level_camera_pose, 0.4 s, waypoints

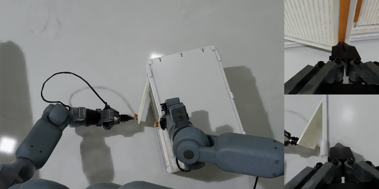R 86 1180 235, -13 86 48, 97 0 26, 0. L -39 1375 242, 92 39 5, 6 0 -100, 2. Camera 1463, 0 97 24, 100 0 0
R522795309487586548597500526000 L490844311592539505506500400002

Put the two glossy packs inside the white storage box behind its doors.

R523799306488588545597500526000 L505843308593538503504500400003
